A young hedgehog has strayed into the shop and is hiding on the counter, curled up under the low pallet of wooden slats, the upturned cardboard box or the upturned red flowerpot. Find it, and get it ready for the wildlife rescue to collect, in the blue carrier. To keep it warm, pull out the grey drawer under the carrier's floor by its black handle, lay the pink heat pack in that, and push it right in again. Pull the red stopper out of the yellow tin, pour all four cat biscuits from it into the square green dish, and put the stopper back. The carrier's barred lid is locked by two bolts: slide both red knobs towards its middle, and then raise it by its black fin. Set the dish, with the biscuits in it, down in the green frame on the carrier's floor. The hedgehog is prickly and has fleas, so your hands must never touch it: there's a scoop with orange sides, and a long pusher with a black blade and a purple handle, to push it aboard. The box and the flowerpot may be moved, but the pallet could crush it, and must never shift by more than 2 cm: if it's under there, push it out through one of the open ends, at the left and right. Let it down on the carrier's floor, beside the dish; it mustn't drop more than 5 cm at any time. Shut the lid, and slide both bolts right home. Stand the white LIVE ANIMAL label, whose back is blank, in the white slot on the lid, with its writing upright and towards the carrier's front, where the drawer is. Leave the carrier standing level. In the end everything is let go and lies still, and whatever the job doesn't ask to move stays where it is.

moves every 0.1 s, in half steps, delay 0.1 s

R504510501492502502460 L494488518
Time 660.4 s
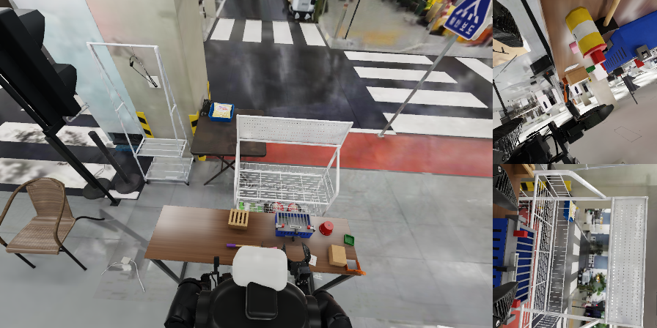C550 R573769352497509600600493503092e582737205 L524799311599504516511410457092e453754231

R509522504486502501460 L488476536
R514532507476504502460e547498509 L479456567
R519544510468504504464e564504518 L472446583e455520560
R516548515462504505479 L469436594e447520572
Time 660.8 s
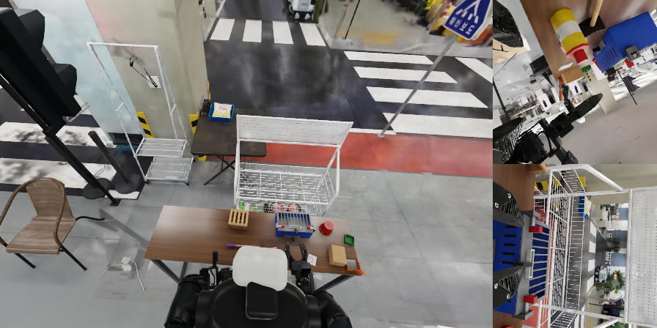C550 R576777352500524597600495501052e586737207 L522793319599504516510409459092e451756236

R524554515458506504488 L468440590
R527552518458506504495e533546562 L472440589
R529550520460508503500e534556582 L471442587
R527540520465504500500 L477454567e468504563
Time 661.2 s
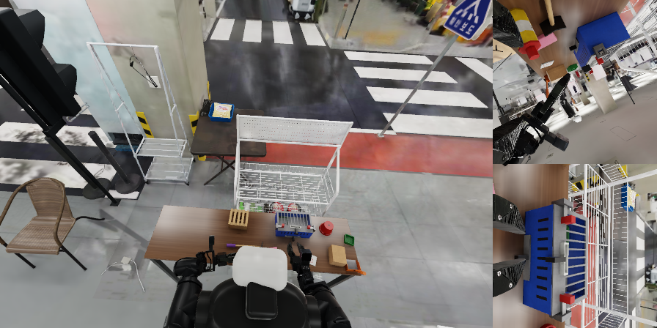C550 R580791353502554584600500498036e592744216 L516782335599504516510410458092e445759250

R523534519471504501500 L483468549e462498546
R520522516482504500500 L489490523
R513516511486504501500 L498496509
R508508506492504502500e512510526
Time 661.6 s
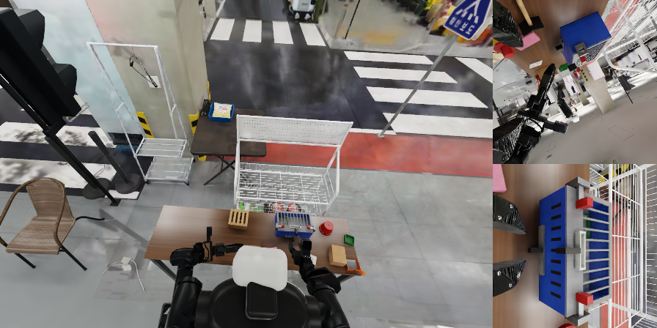C550 R584798356503569572600500496035e592753229 L513776344599504516511410457092e440760258

R504498507e517500510 Le486496501
R507500503 Le486496501
hold
hold
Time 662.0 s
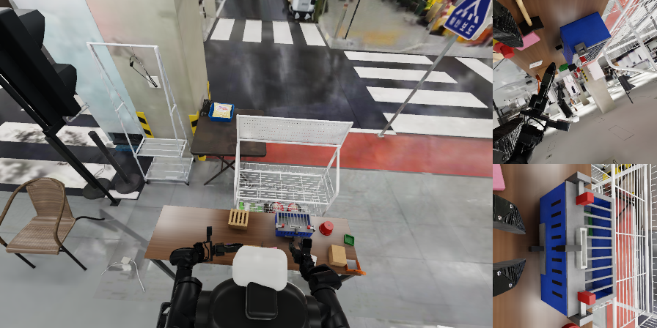C550 R584799356503571570600501495035e594754232 L513777344599504516511410457092e439759258

hold
hold
hold
hold
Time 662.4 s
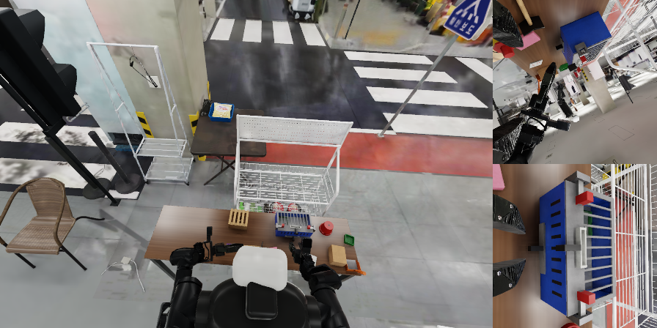C550 R584799356503571570600500495035e594754233 L513776344599504516511410457092e439759259

hold
hold
R503520512
R506540523500498500500
R499532515
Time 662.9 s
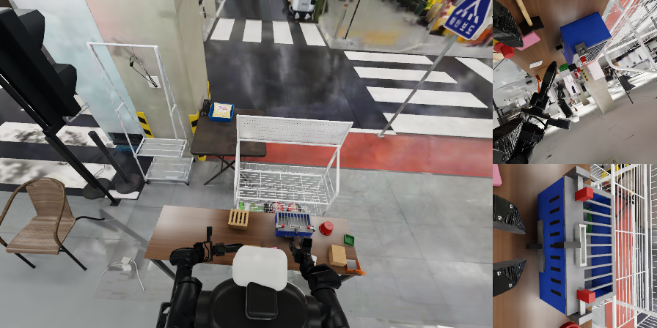C550 R585802359504571571600500495035e595754234 L513777344599504516511410457092e438759259

R497528515
R497526521e525498517
R498528519e527498518
R499524515
